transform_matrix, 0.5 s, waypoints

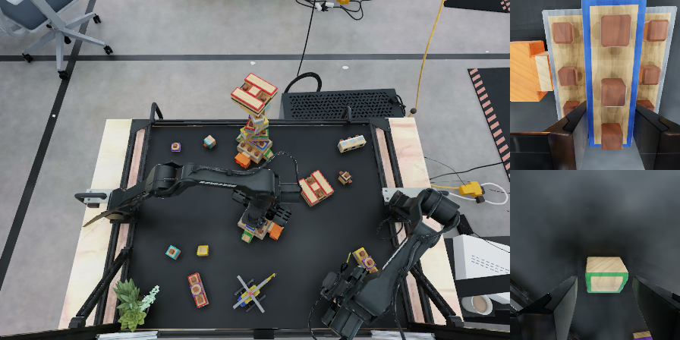R -279 -242 31, 0 0 -100, 76 -65 -1, 47. L -4 -2 50, 1 0 -100, 51 86 1, 31. Camera -295 17 1010, 41 0 -91, 0 -100 0
right matrix: 0.646 0.763 -0.005 -0.279 0.763 -0.646 0.003 -0.242 -0.001 -0.005 -1.000 0.031; gripper: 0.047
left matrix: -0.862 0.507 0.011 -0.004 0.507 0.862 0.004 -0.002 -0.007 0.009 -1.000 0.050; gripper: 0.031

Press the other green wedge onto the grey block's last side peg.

right matrix: 0.645 0.764 -0.003 -0.279 0.764 -0.645 0.002 -0.242 -0.001 -0.004 -1.000 0.018; gripper: 0.041
left gripper: 0.000
